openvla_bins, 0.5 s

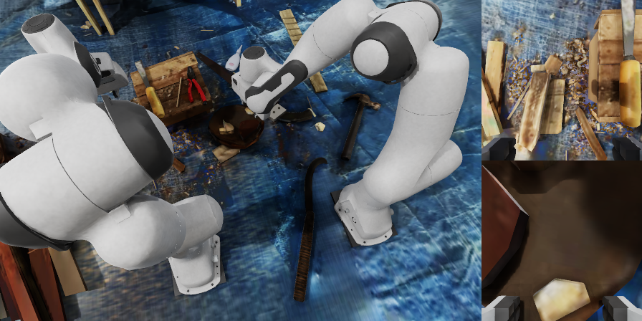R 40 -212 1077, 0 45 89, -60 -71 36, 63. L -432 -192 818, -2 35 94, 91 -38 16, 75. Camera 970, 0 -40 -92

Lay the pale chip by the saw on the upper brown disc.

222 132 99 132 160 195 210 128 128 128 128 128 128 255
